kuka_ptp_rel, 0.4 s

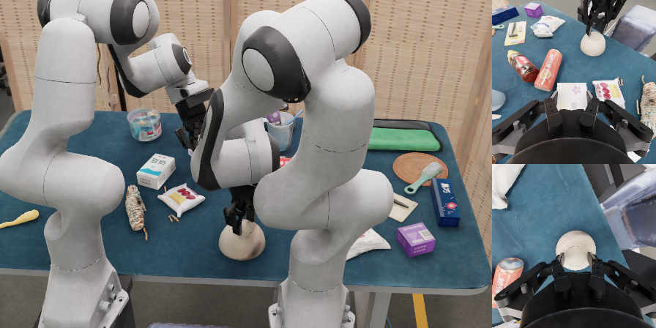R joints 10 -13 38 -176 29 164 92, 221 -78 74, 0 0 -100, -89 46 0, 49. L joints -10 25 -1 -118 -34 118 101, 469 48 99, -40 -43 -81, -72 69 -1, 57. Camera -871 -207 1088, 79 9 -61, 11 -99 0

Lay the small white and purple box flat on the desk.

R: PTP_REL {A1 -0.55, A2 0.71, A3 0.58, A4 -0.03, A5 -0.62, A6 0.82, A7 0.77}
R: GRIP(64.5)
L: PTP_REL {A1 0.47, A2 -5.63, A3 0.32, A4 -6.55, A5 3.48, A6 -1.48, A7 4.65}
L: GRIP(17.3)
